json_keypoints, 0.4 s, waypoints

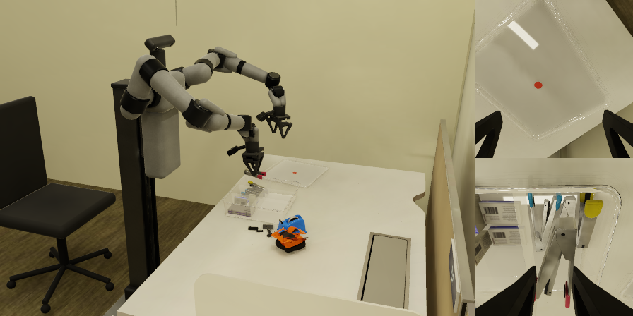R 345 127 111, 11 0 -99, -1 100 0, 31. L 362 413 196, 0 0 -100, -71 70 0, 89. Camera 943 -1638 850, -34 88 -34, 93 36 0
{"right": {"points": [331.3, 126.4, 230.1, 345.1, 101.2, 110.8, 344.7, 152.4, 110.9]}, "left": {"points": [361.3, 413.1, 316.0, 322.8, 451.3, 195.8, 400.9, 374.8, 196.2]}}

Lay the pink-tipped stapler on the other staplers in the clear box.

{"right": {"points": [332.1, 129.5, 220.3, 346.8, 110.7, 101.0, 346.1, 151.6, 101.5]}, "left": {"points": [361.3, 413.2, 316.0, 322.8, 451.5, 195.8, 400.9, 375.0, 196.2]}}
